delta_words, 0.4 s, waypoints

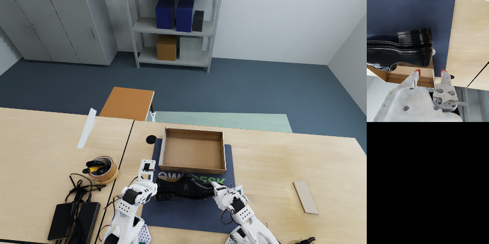R 137 688 220, -25 84 48, 13 52 -85, 39. L -97 637 225, 22 85 48, -97 16 16, 35. Camera 766, 2 78 63, 100 -3 0

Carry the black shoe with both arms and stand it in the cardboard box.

R down 1 away 8 tipaway 14 ccw 8 tipleft 1 close 39 L right 6 up 1 near 3 tipnear 2 ccw 4 tipright 3 close 1
